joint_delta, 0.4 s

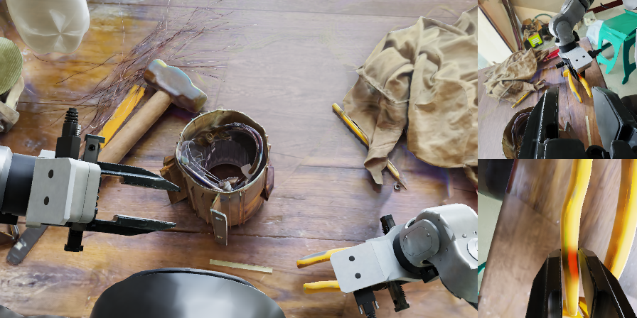R joints -26 -88 37 -33 11 15 63, 158 -174 35, -11 27 -96, 93 37 0, 14. L joints -43 76 27 -39 -82 56 -57, 153 54 289, 5 -93 -37, -95 7 -30, 26. Camera 4 -24 754, 39 3 -92, 9 -100 0

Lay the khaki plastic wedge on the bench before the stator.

R503512512517476491498486
